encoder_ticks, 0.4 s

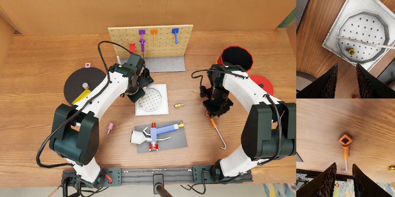R joints 2 106 69 -73 7 -18, 243 -264 64, -34 -13 -93, 35 -94 0, 31. L joints -24 111 80 -52 4 31, 348 80 73, 9 -12 -99, -82 -57 0, 35. Camera 68 26 801, 34 0 -94, -3 -100 -1
2066,3259,2834,1218,2127,1840,31,1776,3310,2961,1457,2096,2400,35

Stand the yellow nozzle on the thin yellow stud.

2066,3259,2834,1218,2127,1840,31,1755,3317,2962,1466,2112,2452,35
